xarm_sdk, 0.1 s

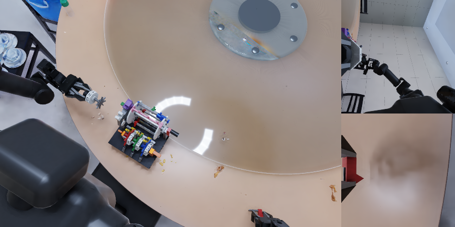R 233 -602 70, 24 14 -96, -47 88 1, 37. L 267 231 242, 0 -96 27, -100 0 1, 26. Camera 162 -221 1010, 26 16 -95, 52 -85 0
right.set_servo_cartesian([232.8, -601.6, 69.8, 179.5, 16.2, -152.0])
right.set_gripper_position(292)
left.set_servo_cartesian([267.1, 231.5, 242.1, 1.6, -74.5, 88.5])
left.set_gripper_position(207)

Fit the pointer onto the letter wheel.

right.set_servo_cartesian([231.6, -592.9, 72.1, 177.1, 14.4, -157.2])
right.set_gripper_position(0)
left.set_servo_cartesian([267.5, 202.6, 245.1, 2.0, -74.5, 88.3])
left.set_gripper_position(0)
